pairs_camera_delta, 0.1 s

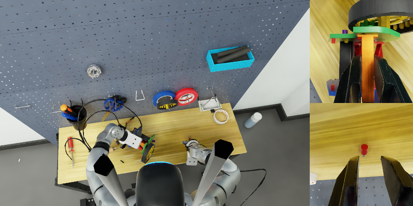R 178 200 1116, -1 -5 100, -100 -4 -1, 26. L -72 188 1033, 62 41 67, -43 89 -15, 13. Camera 1128, 1 -43 -90

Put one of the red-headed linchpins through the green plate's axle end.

R: position x=+5 y=-1 z=+0 rotation rx=+0.1 ry=+1.0 rz=+0.1 grip=-1 | L: position x=+0 y=+0 z=+0 grip=-13
